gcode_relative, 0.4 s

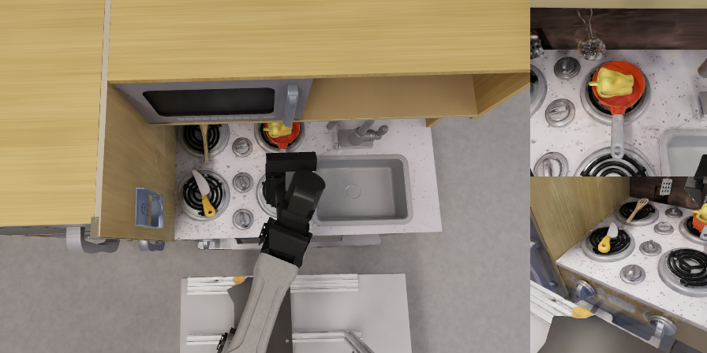R 364 -130 146, 73 -3 -68, -3 -100 1, 42. Camera 225 -72 995, 18 -1 -98, -6 -100 0

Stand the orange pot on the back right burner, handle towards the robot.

G91 G1 X0.1 Y-0.2 Z-0.6 A0.0 B0.0 C0.0 S42.2
